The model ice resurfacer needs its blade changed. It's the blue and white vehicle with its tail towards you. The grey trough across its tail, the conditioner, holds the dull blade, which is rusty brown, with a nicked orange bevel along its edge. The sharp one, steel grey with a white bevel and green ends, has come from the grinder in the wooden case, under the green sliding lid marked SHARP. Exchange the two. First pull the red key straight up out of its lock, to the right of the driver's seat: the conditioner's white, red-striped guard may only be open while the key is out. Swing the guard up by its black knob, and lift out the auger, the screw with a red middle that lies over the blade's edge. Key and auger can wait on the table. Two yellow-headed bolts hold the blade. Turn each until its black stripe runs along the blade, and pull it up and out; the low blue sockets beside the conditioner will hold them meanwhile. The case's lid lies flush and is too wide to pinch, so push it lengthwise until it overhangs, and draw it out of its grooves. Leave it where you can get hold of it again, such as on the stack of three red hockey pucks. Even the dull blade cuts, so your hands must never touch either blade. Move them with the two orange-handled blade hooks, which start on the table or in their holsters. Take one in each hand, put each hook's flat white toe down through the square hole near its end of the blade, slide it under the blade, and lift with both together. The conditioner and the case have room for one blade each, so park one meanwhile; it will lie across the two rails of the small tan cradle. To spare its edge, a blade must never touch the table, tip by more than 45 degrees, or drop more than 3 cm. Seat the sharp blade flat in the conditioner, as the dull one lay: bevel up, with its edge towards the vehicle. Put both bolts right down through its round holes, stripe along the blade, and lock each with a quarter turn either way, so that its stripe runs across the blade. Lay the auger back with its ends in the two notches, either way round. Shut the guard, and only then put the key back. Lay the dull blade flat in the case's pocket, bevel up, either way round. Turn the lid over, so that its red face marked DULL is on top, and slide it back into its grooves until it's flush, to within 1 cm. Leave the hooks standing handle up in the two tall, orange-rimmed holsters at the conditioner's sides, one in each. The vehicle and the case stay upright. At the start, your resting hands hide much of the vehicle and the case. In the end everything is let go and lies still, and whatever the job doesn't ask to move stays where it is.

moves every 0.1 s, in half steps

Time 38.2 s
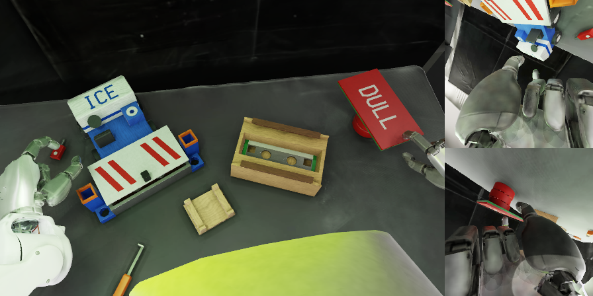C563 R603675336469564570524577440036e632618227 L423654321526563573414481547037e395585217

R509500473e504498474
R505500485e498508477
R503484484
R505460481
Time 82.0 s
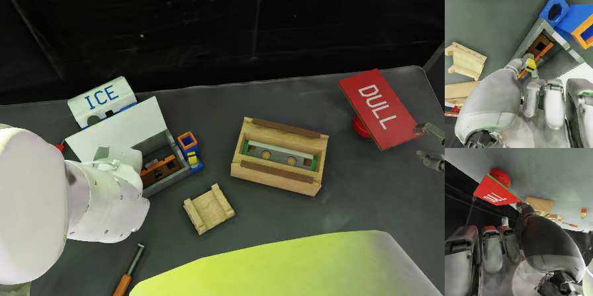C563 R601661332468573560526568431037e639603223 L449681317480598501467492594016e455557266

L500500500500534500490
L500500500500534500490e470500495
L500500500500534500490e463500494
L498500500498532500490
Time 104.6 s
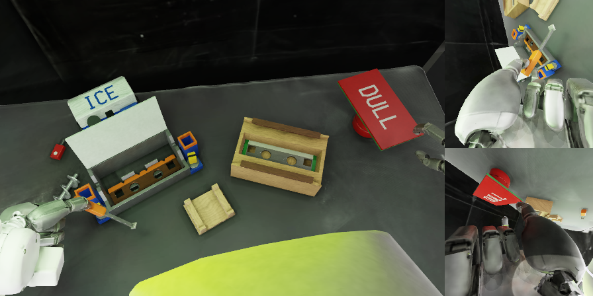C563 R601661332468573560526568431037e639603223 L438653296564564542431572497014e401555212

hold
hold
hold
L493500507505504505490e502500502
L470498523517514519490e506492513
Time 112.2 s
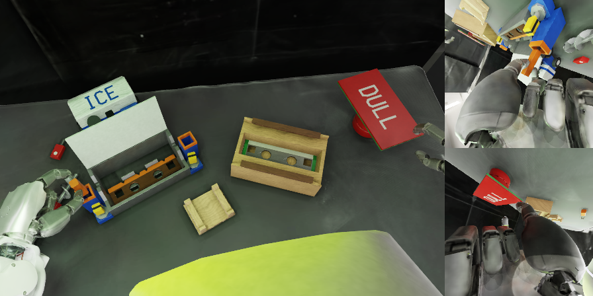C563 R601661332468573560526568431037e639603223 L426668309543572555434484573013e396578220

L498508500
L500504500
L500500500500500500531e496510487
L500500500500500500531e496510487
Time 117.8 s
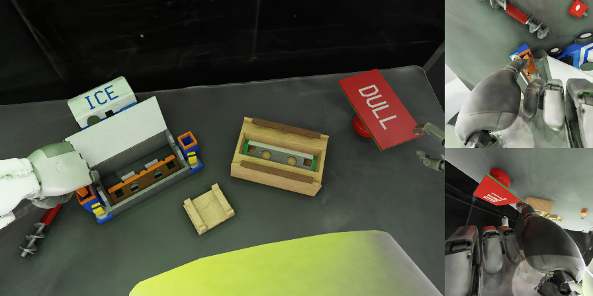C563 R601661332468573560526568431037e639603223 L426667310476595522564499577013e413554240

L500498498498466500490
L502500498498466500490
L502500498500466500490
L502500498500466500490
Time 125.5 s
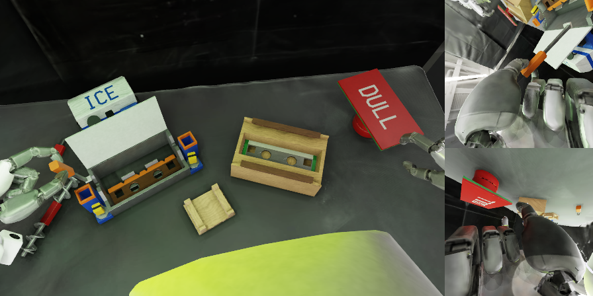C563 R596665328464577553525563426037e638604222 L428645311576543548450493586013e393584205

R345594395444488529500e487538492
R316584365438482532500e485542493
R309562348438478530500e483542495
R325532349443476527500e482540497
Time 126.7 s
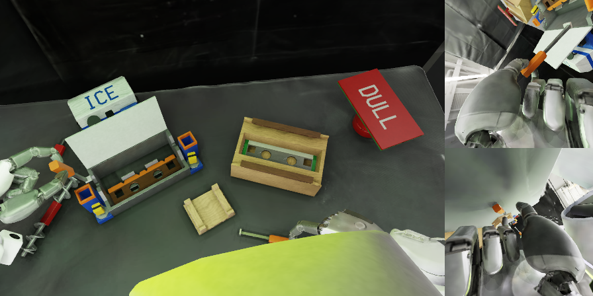C563 R538685281434574485533511406037e633617221 L428645311576543548450493586013e393584205

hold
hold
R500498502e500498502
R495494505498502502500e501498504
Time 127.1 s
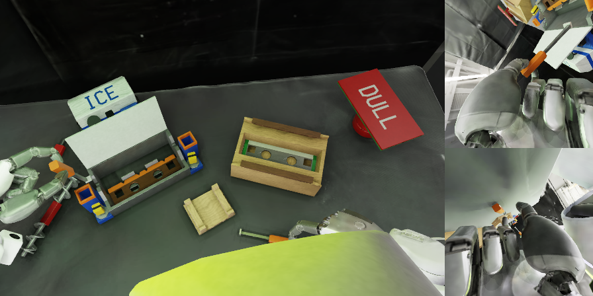C563 R538684282434573485533511406037e633617221 L428645311576543548450493586013e393584205

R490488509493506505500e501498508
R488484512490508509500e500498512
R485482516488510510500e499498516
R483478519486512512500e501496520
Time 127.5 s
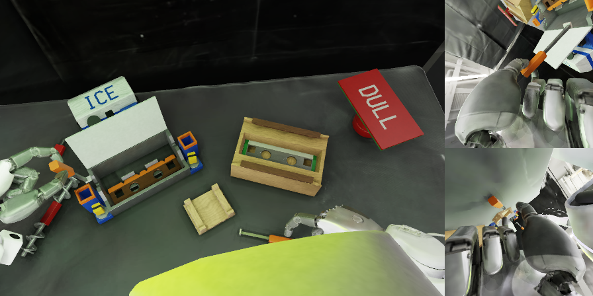C563 R535681284428567484526505403037e633617224 L428645311576543548450493586013e393584205

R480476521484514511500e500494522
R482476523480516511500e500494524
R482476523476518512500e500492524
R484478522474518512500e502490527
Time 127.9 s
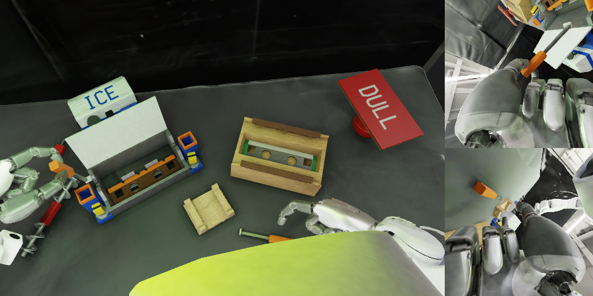C563 R531676289420557483513489401037e633615229 L428645311576543548450493586013e393584205

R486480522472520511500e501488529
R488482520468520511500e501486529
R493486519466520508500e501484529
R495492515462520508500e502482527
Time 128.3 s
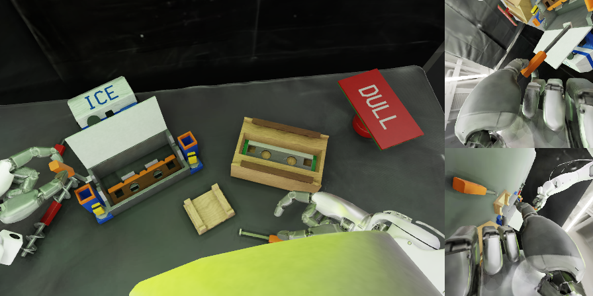C563 R528672293413546483500464407037e633612235 L428645311576543548450493586013e393584205

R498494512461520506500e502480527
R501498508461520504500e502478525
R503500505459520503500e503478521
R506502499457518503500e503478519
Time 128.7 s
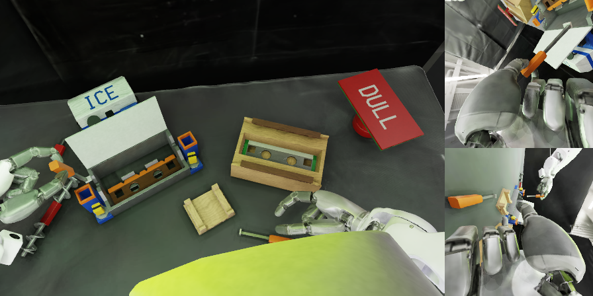C563 R528672294409537482488436424037e633608240 L428645311576543548450493586013e393584205

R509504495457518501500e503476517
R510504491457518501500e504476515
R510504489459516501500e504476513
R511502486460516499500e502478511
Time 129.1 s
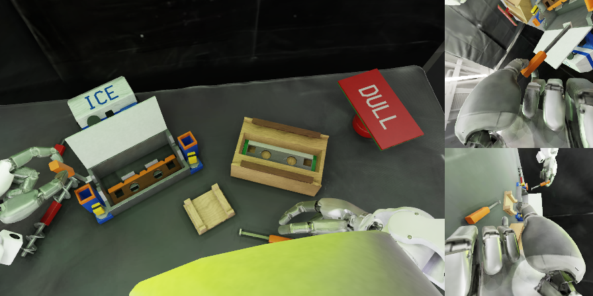C563 R530674291406531483481415451037e634603244 L428645311576543548450493586013e393584205

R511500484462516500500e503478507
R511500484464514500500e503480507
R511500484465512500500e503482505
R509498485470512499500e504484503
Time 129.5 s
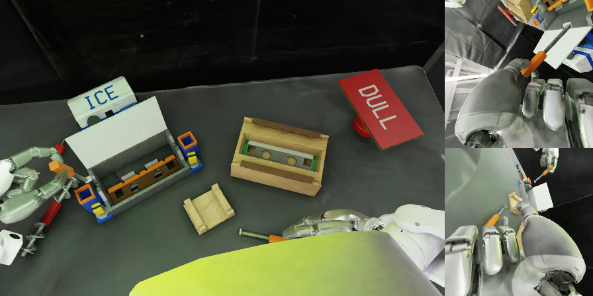C563 R532674288405527484478406476037e634599245 L428645311576543548450493586013e393584205

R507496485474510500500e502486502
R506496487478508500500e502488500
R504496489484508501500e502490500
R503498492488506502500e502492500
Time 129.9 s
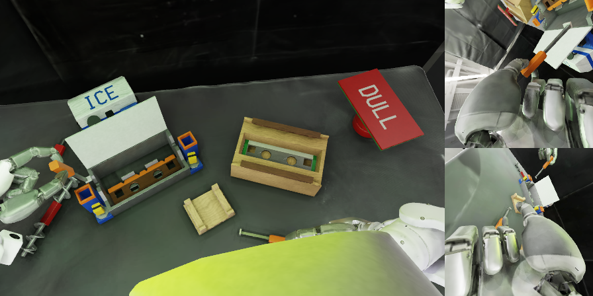C563 R533673284404523486477403495037e635597245 L428645311576543548450493586013e393584205

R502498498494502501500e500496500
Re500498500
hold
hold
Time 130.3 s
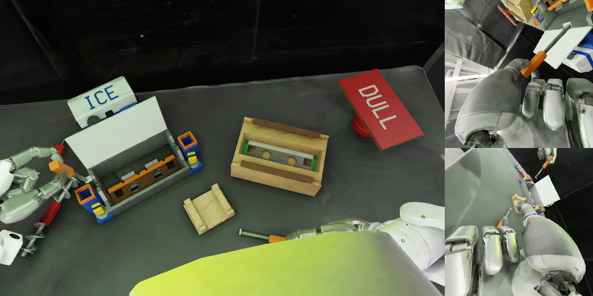C563 R533673284404523486477403497037e635596245 L428645311576543548450493586013e393584205

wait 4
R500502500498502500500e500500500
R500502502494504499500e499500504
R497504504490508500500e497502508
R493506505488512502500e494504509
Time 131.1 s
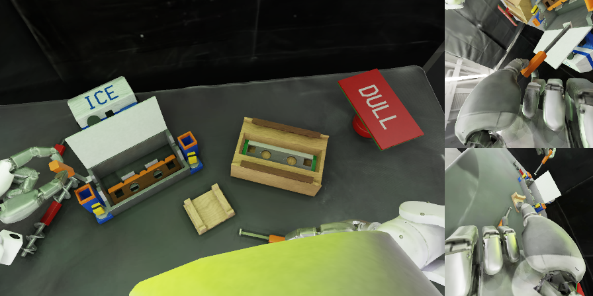C563 R533673284403522489477403502037e634596246 L428645311576543548450493586013e393584205

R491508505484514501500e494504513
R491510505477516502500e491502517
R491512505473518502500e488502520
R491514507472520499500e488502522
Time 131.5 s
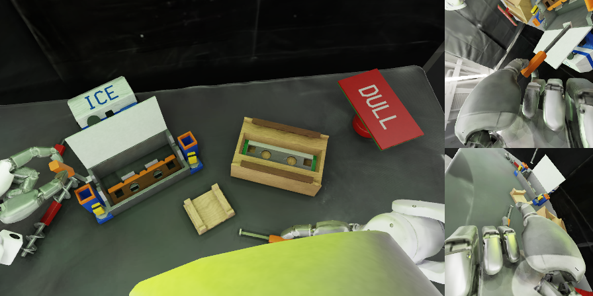C563 R531676285402520499481405525037e632597250 L428645311576543548450493586013e393584205

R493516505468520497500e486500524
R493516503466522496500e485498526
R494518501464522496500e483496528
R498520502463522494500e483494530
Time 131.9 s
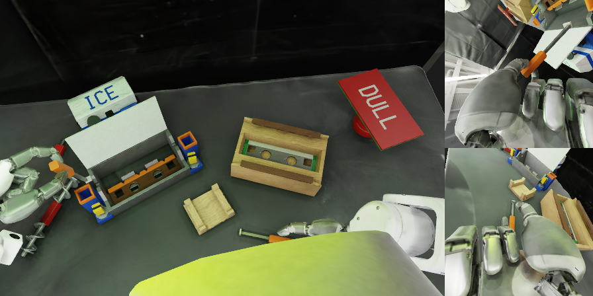C563 R530680285403524510485416553037e629596256 L428645311576543548450493586013e393584205

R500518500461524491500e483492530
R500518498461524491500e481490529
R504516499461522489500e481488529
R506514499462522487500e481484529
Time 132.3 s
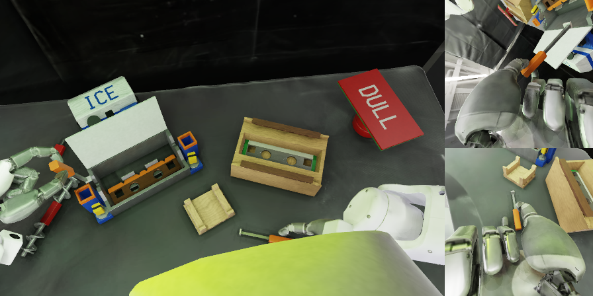C563 R531684285408535519492438578037e625594262 L428645311576543548450493586013e393584205

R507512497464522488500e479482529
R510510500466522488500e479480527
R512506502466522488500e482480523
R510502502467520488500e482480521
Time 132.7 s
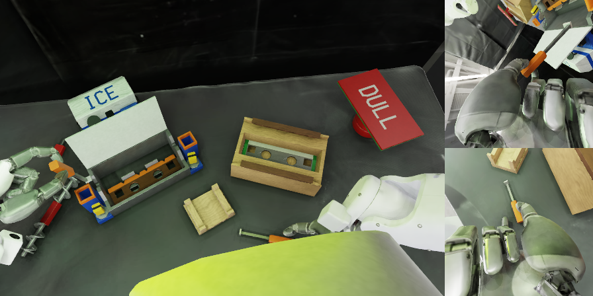C563 R534686285416549523503462592037e621590267 L428645311576543548450493586013e393584205

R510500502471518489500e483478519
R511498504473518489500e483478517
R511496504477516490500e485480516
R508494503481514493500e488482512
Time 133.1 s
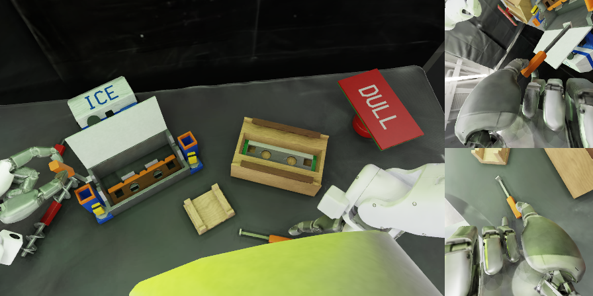C563 R536685285423560523513480597037e617585271 L428645311576543548450493586013e393584205

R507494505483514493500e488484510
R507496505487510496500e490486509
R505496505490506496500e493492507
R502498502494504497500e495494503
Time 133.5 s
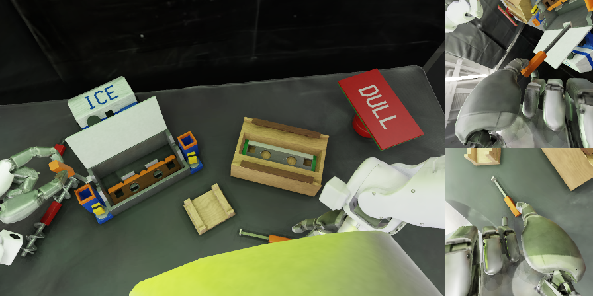C563 R537684286427564523520488597037e616583273 L428645311576543548450493586013e393584205

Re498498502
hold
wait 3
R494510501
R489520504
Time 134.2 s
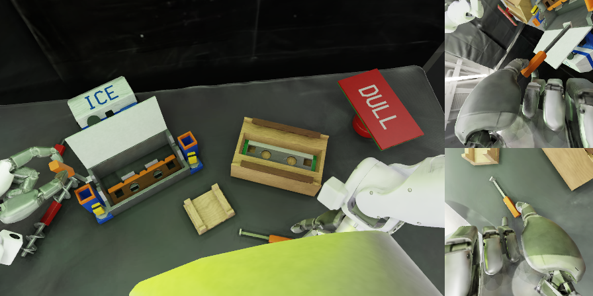C563 R537685287427564523520488597037e615583273 L428645311576543548450493586013e393584205

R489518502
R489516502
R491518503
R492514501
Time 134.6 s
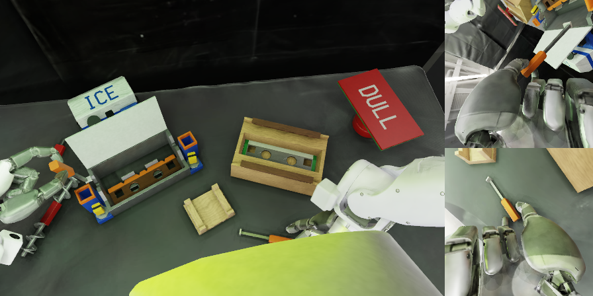C563 R535690287427565523520488597037e611586276 L428645311576543548450493586013e393584205

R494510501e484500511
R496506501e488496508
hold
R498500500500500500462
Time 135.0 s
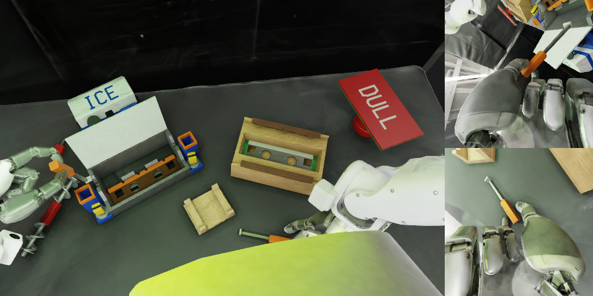C563 R534691288427565523520488597025e610586277 L428645311576543548450493586013e393584205

R500500500500500500462
R500500500500500500489
R500500500500500502489
R500500498500500500489
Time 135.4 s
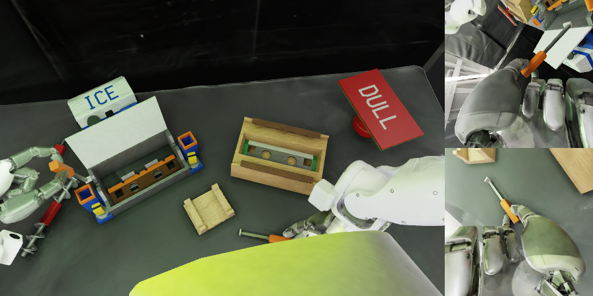C563 R534691288427564523520488597013e610586277 L428645311576543548450493586013e393584205

R500494498
R500488498
R498478498
R498470498
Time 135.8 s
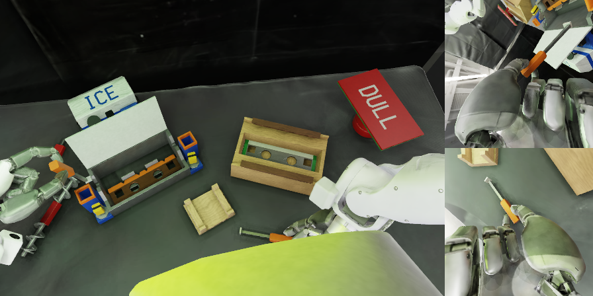C563 R534688288427565523520488597013e611584276 L428645311576543548450493586013e393584205

R500460498
R500454498
R495466507512490500490
R491478515522478500490e484470510
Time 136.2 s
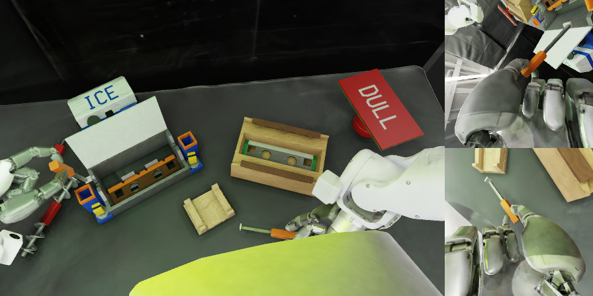C563 R534680289426563523515482597013e613579274 L428645311576543548450493586013e393584205

R489480516524474500490e478466512
R487480516527474498490
R487480514527476498490
R487480514527476498490
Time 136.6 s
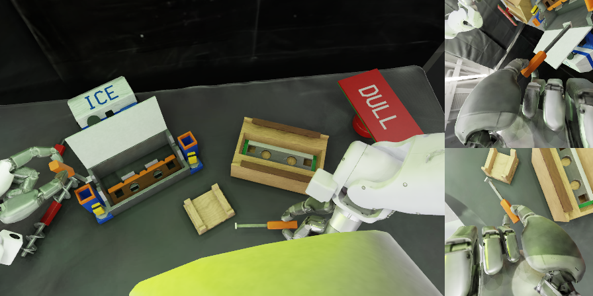C563 R531676293423560521496462592013e609573276 L428645311576543548450493586013e393584205

R487480516527476498490
R487480516525476498490e476466508
R487480516525474498490e474462508
R487480514527474498490
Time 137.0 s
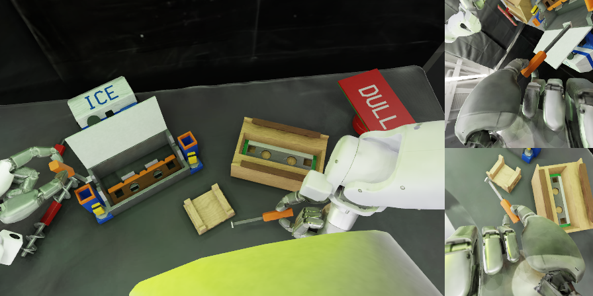C563 R529672298420557518479445581013e606567277 L428645311576543548450493586013e393584205

R489480514527476498490
R489480516527474498490
R487480514527474498490
R489482514525476498490
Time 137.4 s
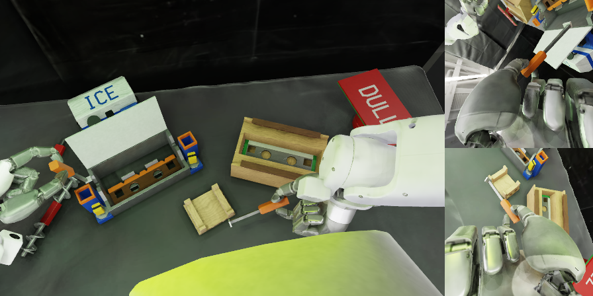C563 R527668301418555515466432564013e604563277 L428645311576543548450493586013e393584205

R489482514525476498490e480472501
R489480514527474498490e478470500
R489480516527474498490
R487482514527476498490
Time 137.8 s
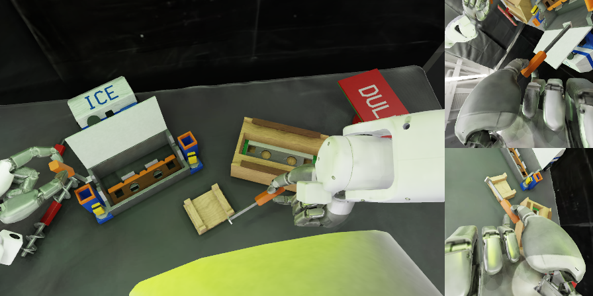C563 R525663305416554510455421542013e600558277 L428645311576543548450493586013e393584205

R487482514527476498490
R489482514525474498490
R489482514525474498490
R489482514527476498490
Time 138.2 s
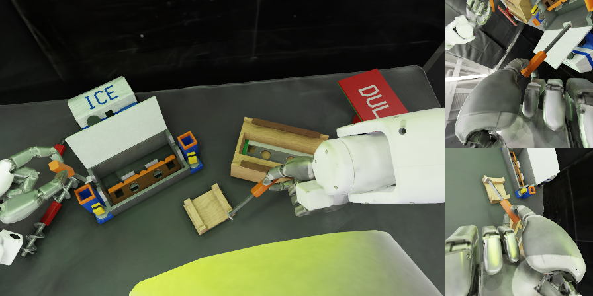C563 R522659309415553505448416516013e598554277 L428645311576543548450493586013e393584205

R489482514527476498490
R489482514525476498490
R493490507512486498490
hold
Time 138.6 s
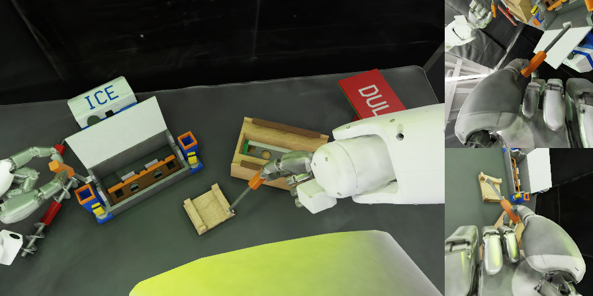C563 R520656312416554501446416494013e596551276 L428645311576543548450493586013e393584205

hold
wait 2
R499500504504498501490e500500500
R495498517510494500490e495502503
R490496537518488499490e489504506
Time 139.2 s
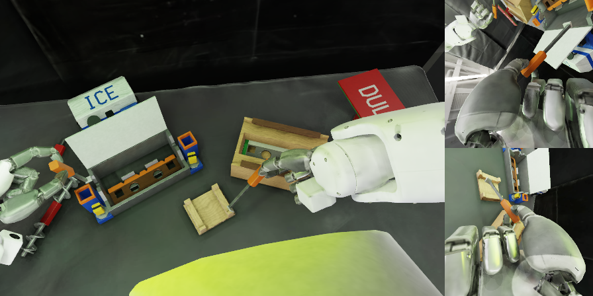C563 R520656314416554501446416490013e595551276 L428645311576543548450493586013e393584205

R483492554529482499490e482506511
R477488563535476498490e478508512
R470484570539470498490e473510516
R462482571543464497490e467514517
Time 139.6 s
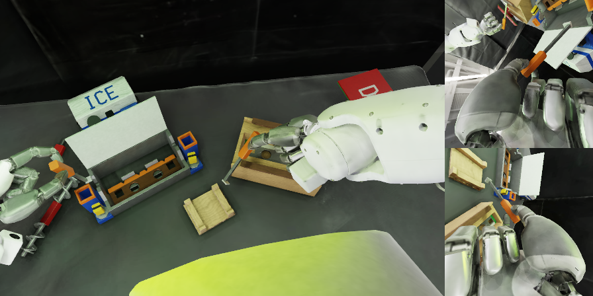C563 R515653327416555499450423460013e590553279 L428645311576543548450493586013e393584205

R452480567547460498490e464516518
R445478560547456496490e462518518
R441478551548454494490e461518518
R438480540545452495490e459520515
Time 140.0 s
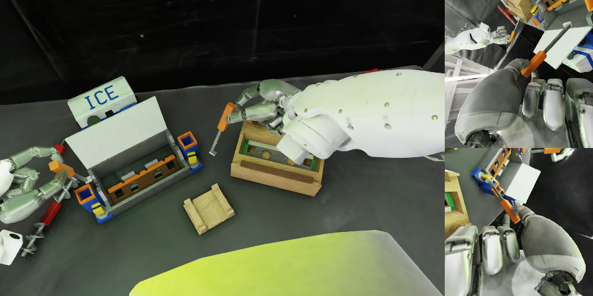C563 R501648342420560491472451417013e581557283 L428645311576543548450493586013e393584205

R436484528544448493490e459522515
R438488516542448491490e459524513
R442494506538450492490e460524511
R447500499532452491490e462524510
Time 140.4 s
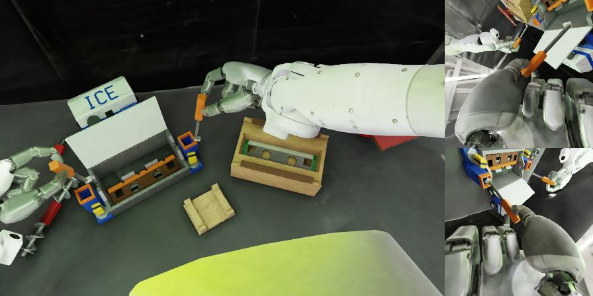C563 R490645345428568483502477403013e573562286 L428645311576543548450493586013e393584205

R454504494528456489490e466522507
R461506491526462490490e469520505
R469508491522468491490e473518504
R477510492515474492490e479516503
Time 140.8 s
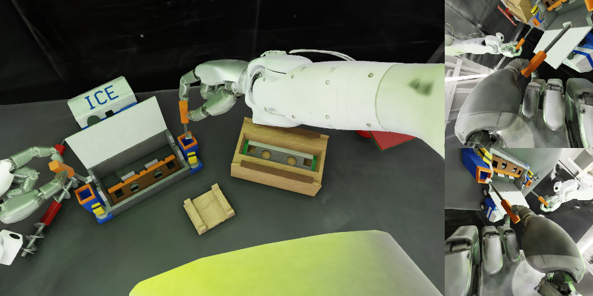C563 R481647343442578477532496405013e566566287 L428645311576543548450493586013e393584205

R485508493511480494490e484512501
R490504496507488497490e490506500
Re496502499
hold
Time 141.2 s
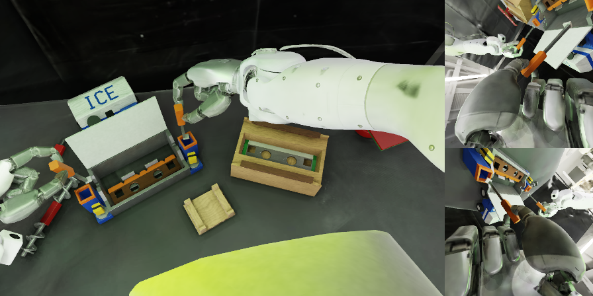C563 R479648342445580476539499408013e564568287 L428645311576543548450493586013e393584205

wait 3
R504504501
R506508501500498502490
R504516501
R502524500
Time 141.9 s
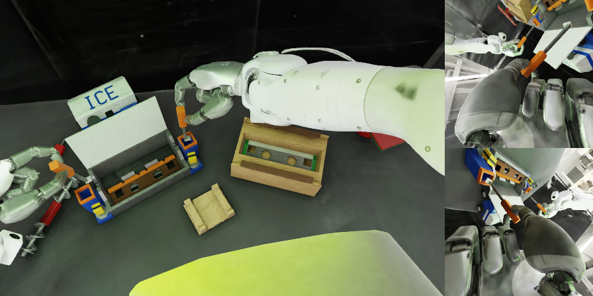C563 R480650342444579475540499408013e565569287 L428645311576543548450493586013e393584205

R500528500e511530506
R500516500e515524505
R504516503
R502522502
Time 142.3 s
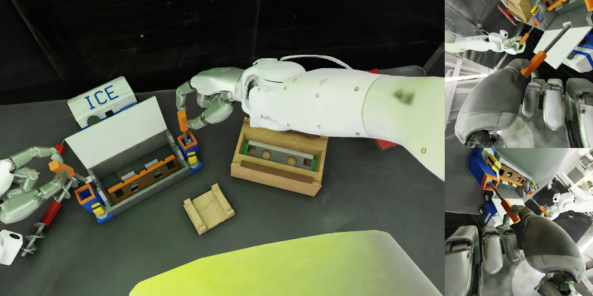C563 R480655342444579475540499408013e566575288 L428645311576543548450493586013e393584205

R500526500
R502524500
R502520500
R500518500
